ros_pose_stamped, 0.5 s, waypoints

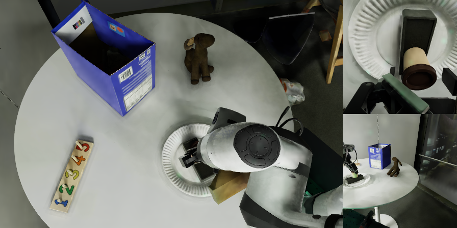R 348 162 82, 33 -7 -94, 21 98 0, 73. Camera 213 383 798, 34 -29 -89, -64 -77 1
pose: {position: {x: 0.3485, y: 0.1624, z: 0.0816}, orientation: {x: 0.103, y: 0.980, z: -0.017, w: 0.171}}
gripper: {position: 0.0728}

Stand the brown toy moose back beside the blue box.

pose: {position: {x: 0.3927, y: 0.1084, z: 0.1646}, orientation: {x: 0.122, y: 0.984, z: -0.011, w: 0.132}}
gripper: {position: 0.0730}
